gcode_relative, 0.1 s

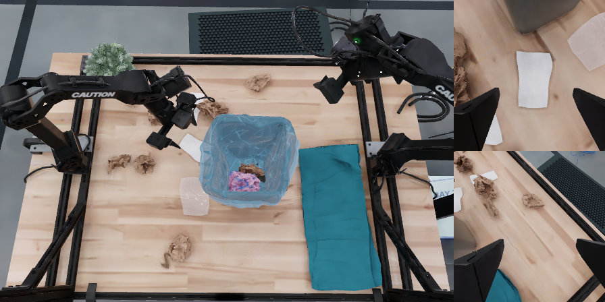R 176 -246 249, 36 45 -82, 78 -62 0, 79. L 74 131 82, -25 -42 -87, -86 51 -1, 79. Camera -298 11 1019, 32 0 -95, 1 -100 1

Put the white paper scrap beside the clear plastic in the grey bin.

T2 G91 G1 X-2.7 Y-4.1 Z-12.6 A0.0 B0.0 C0.0 S79.5
